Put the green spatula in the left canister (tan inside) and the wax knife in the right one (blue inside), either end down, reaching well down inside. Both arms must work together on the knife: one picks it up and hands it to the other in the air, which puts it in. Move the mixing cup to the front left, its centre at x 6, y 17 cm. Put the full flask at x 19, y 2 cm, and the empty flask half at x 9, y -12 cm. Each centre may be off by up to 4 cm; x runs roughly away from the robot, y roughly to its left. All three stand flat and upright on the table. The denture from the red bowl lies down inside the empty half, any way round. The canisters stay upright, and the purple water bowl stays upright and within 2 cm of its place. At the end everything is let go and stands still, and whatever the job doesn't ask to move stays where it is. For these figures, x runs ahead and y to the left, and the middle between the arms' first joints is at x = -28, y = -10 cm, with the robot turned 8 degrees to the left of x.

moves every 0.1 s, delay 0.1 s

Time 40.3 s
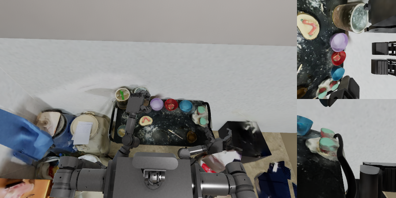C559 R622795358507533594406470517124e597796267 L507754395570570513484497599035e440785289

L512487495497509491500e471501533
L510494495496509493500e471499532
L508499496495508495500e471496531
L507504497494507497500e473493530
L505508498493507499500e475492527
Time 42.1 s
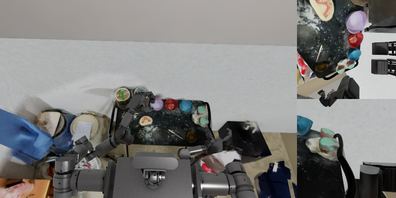C559 R622795358507533594406470517124e597796267 L512758391576562480508521597036e414779319

R494511504490494499500e504500494
R490516506486491498500e506501491
R487519506483488497500e507501490
R484521505480486497500e508500487
R481522503479484495500e508500487
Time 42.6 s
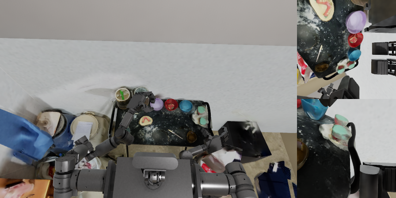C559 R617804361492560580403477507124e600796262 L512758391576562480508521597036e414779319

R478522501479482494500e510500486
R477521498479481493500e510499485
R476518495480481491500e509499485
R475516493481480490500e510498485
R477513492484480491500e510498485
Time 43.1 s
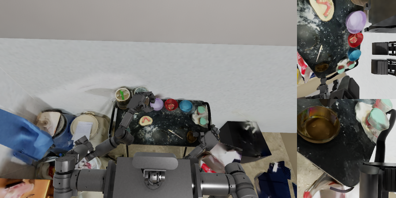C559 R604815360480588543403489479124e605796254 L512758391576562480508521597036e414779319

R479509491487481491500e510497485
R480506490489482491500e509497487
R483503491491484492500e508497489
R487501493494488494500e506498492
R490501495496491496500e504498494
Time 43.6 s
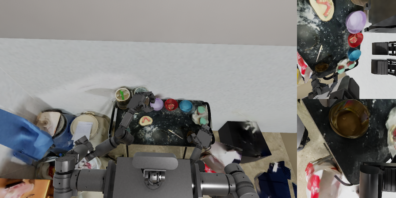C559 R595818356485597519413496451124e609795248 L512758391576562480508521597036e414779319

R494501497498495497500e502499496
R498500499e501500499
hold
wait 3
R496503500500500500494
R492505499500500500494
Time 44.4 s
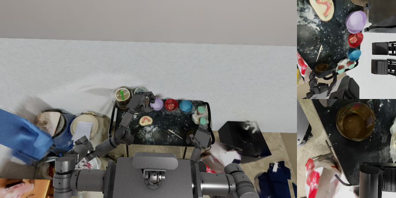C559 R593818355487598516415498447116e609794246 L512758391576562480508521597036e414779319

R495509499
R499512500e492497492
R500509500e491497491
R500509500
R500511500
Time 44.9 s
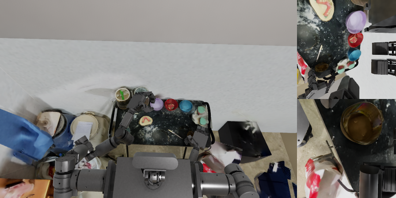C559 R591823355487598516415497447117e606794245 L512758391576562480508521597036e414779319

R501511500
R501506500
R500504500500500500495e494498495
R500506500500500500495e493498495
R500505500500500500480
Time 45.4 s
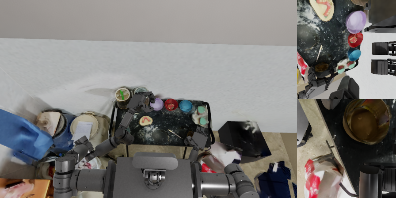C559 R591827355487598516415497447111e606793244 L512758391576562480508521597036e414779319

R500502500500500500478
R500501500500500500488
R500501500500500500482
R500500500500500500496
hold
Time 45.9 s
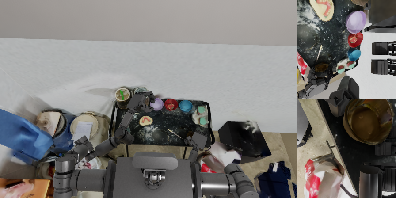C559 R591828355487598516415497447070e605793244 L512758391576562480508521597036e414779319

R500499500
Re495498496
R500497500e494498496
R500496500
R500491501
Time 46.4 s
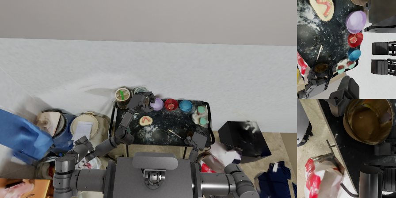C559 R591827355488598515415498447069e604793243 L512758391576562480508521597036e414779319

R500486501
R499484500
R499484500
R500491500
R500498500e495498496
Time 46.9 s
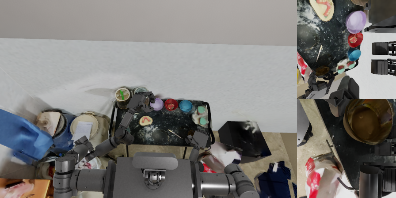C559 R591821355488598515415498447069e602792242 L512758391576562480508521597036e414779319

Re495498496
hold
hold
hold
R493500503500497500500e501501502
R475503508499490501500e503503509
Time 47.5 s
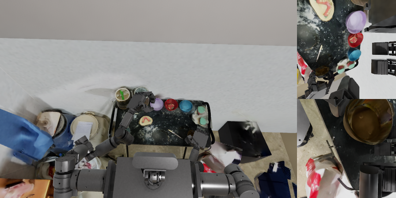C559 R590820355487598515416497446069e602792242 L512758391576562480508521597036e414779319

R452505512498482501500e506506516
R434505513498475501500e507508522
R425503510499471501500e509508526
R424501505501470501500e510507528
R430499499501471501500e510506527
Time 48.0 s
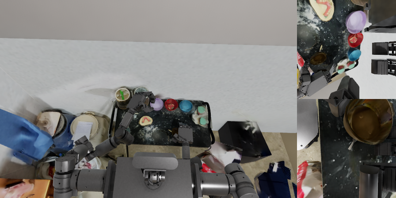C559 R556823362481598505450495414069e605795253 L512758391576562480508521597036e414779319

R442498494501475500505e508504525
R456497494502481501505e507502520
R474499495501489501505e504501511
R491499498500496500505e501500504
R499500500500499500505
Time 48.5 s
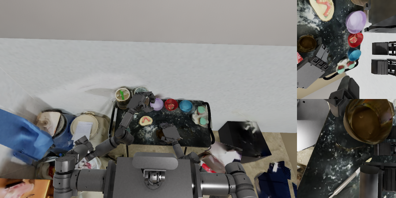C559 R536822360480598501477497403069e608797262 L512758391576562480508521597036e414779319

R500500500500500501505
R500500500500500500505
R500500500500500500505
R500506500500500500507
R500512500500500500507
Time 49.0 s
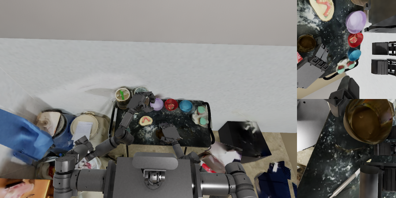C559 R535822361479598502478497403069e608797261 L512758391576562480508521597036e414779319

R500511500500500500506
R500510500500500500505e492498489
R500509500500500500505e490498488
R499506499500500500511
R500503500500500500510
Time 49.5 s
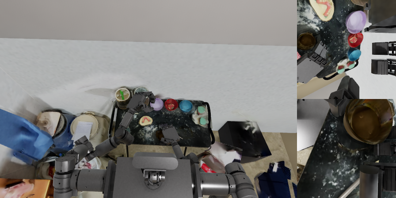C559 R536828360480598502477497403069e606796258 L512758391576562480508521597036e414779319

R500502500500500500531
R500501500500500500531
R500500500500500500526
R500499500500500500518
R500495500500500500513
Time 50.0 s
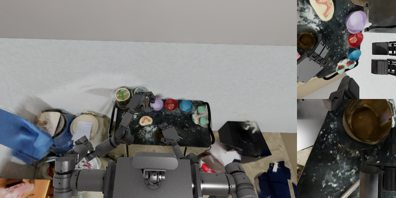C559 R536828360480598502478497403110e605796258 L512758391576562480508521597036e414779319

R500492500500500500507e496499497
R500485500500500500496e497500499
R499477500500500501495
R501475500499500501476
R503476500499500500477
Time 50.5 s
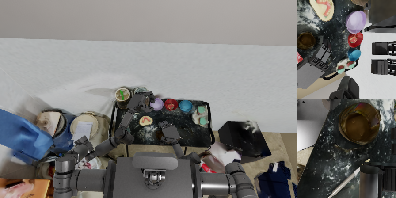C559 R536820361480598502478497403094e605796258 L512758391576562480508521597036e414779319

R510480502500500500484e504500502
R516483503500500501477e508500501
R512490502500500501484
R506497501500500500478
R504499501499500500510
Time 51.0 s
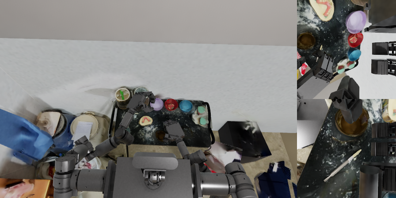C559 R541811361479598502478497403034e609797260 L512758391576562480508521597036e414779319

R504500500
R504499500e498499494
R504499501e496499493
R503499501
R502499500
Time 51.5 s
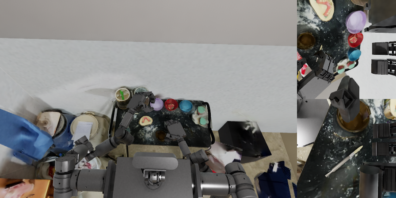C559 R543811362479598501478496403035e609797260 L512758391576562480508521597036e414779319

R502499500
R502499501
R502500501
R502500500
R502499500e498499495
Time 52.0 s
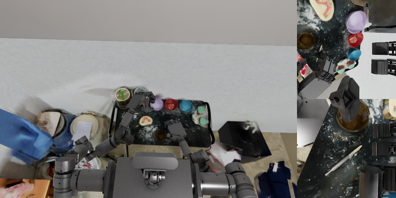C559 R544810362479598501478497403035e610797260 L512758391576562480508521597036e414779319

R502499500e497499495
R502499500
R502499501
R502500501
R502500500
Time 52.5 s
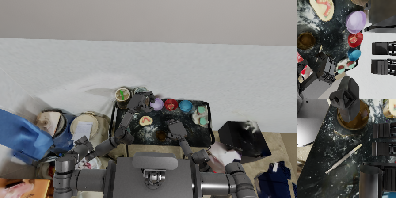C559 R545810362479598501478496403035e610797259 L512758391576562480508521597036e414779319

R502499500
hold
hold
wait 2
R501502501e500500498
R505506502500503499500e500500496
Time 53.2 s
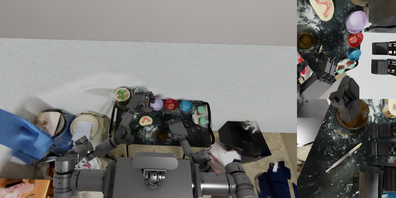C559 R547810363479598501477496403035e611797259 L512758391576562480508521597036e414779319

R510511503500505499500e501499495
R515515505501507498500e502499493
R518517506502508498500e502499492
R521517506502509498500e502499491
R521517505503509498500e501498491
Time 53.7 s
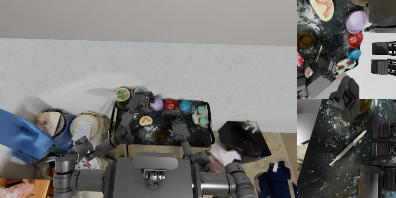C559 R554817365481598506465499406035e611796256 L512758391576562480508521597036e414779319

R521515505505508497500e502498490
R520512503506507497500e502498490
R518509502506506497500e502498489
R515506501506504497500e501498490
R512503501507502498500e502498491
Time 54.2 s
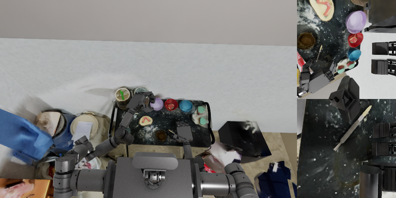C559 R563823366485598516454508412036e612795251 L512758391576562480508521597036e414779319

R508502499506501498500e502498492
R505501498505500498500e501498493
R503500499504500499500e501499495
R502500499e500499497
Re500500499
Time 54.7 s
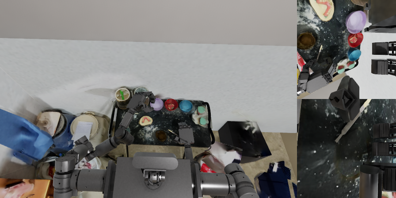C559 R566823365488596525453517413036e612794248 L512758391576562480508521597036e414779319

hold
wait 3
R499508500e502501502
R499523499e502501506
R500525498e502501506
R501513499e501501503
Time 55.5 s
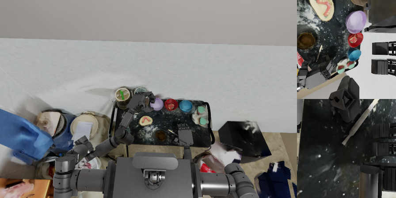C559 R565830365487596525453516413034e613794248 L512758391576562480508521597036e414779319

R501502500
R502501499
hold
hold
R500502500501500500494
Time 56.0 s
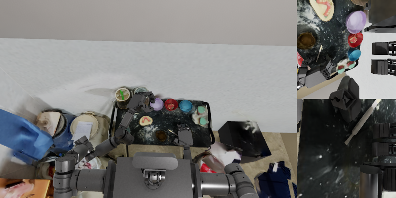C559 R566830365488596526453517413035e613795249 L512758391576562480508521597036e414779319

R500503500501500500494
R500503500500500499491
R500505500500500499493
R501506500500500500493
R500505500500500500493
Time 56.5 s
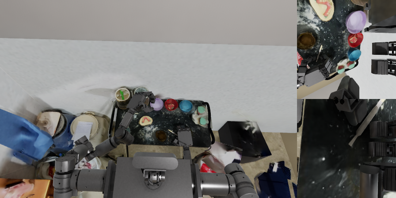C559 R565833364487596526453518413016e613795250 L512758391576562480508521597036e414779319

R500505500500500500493
R500504501
R500503500500500500506
R500501500500500499507
R501501500499500499505
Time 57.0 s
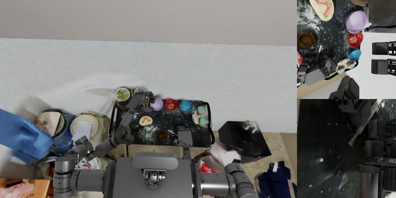C559 R566833365487595527453518414005e613795251 L512758391576562480508521597036e414779319

R501501499499500500505
R500499499500500500506
R500497500500500499506
R500492500500500500505
R500486500
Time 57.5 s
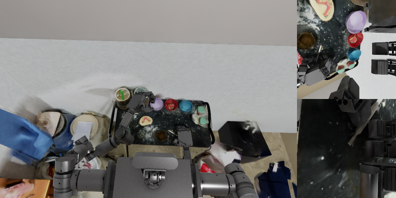C559 R566833365489596526453518414005e613795249 L512758391576562480508521597036e414779319

R500476499500500500505
R499468499500500500506
R498482500500500501507
R499497500499500502507
R500500500499500500506
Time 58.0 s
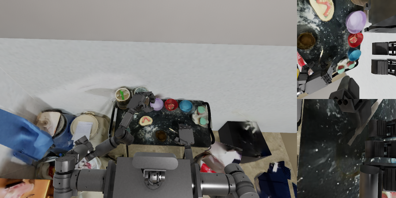C559 R566823364489596526453518413005e611794246 L512758391576562480508521597036e414779319

R500500500500500500505
R500500500500500501505
R500500500500500500506
R500500500500500500505
hold
R499499500500500500505
R497498502501499501505e500500501
R491494506502498505506e499502505
